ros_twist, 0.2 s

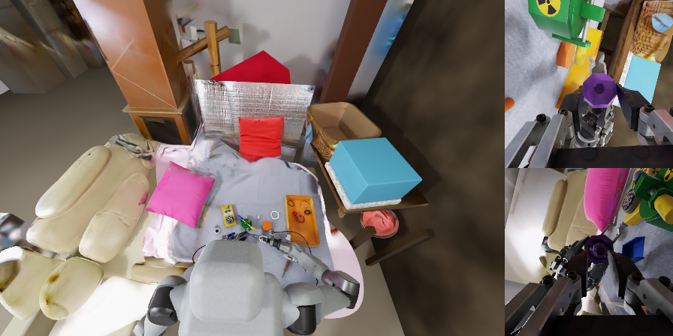R 403 -44 115, 28 96 -6, 30 -15 -94, 24. L 405 -7 111, 61 -78 -14, 36 12 93, 36. Camera -60 -49 1330, 65 2 -76, 5 -100 2

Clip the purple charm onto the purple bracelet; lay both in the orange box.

right_twist: {linear: {x: -0.022, y: -0.120, z: 0.015}, angular: {x: -0.03, y: -0.02, z: 0.00}}
right_gripper: {position: 0.026}
left_twist: {linear: {x: 0.000, y: 0.000, z: 0.000}, angular: {x: 0.00, y: 0.00, z: 0.00}}
left_gripper: {position: 0.000}
